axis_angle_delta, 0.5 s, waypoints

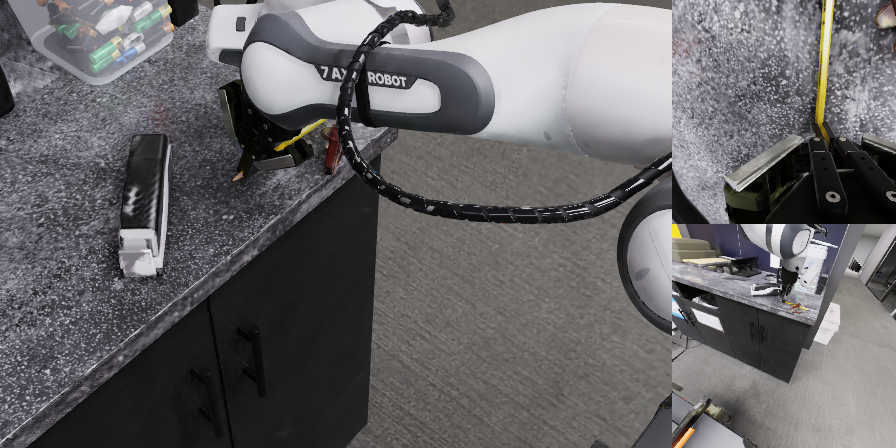R 847 -97 16, 26 17 -95, -97 1 -26, 6. Camera 242 389 800, 45 -47 -76, -72 -69 0

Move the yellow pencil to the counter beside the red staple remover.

position: 0.5 0.0 0.6; rotation: -0.13 -0.05 -0.99 0.4; gripper: 2.5
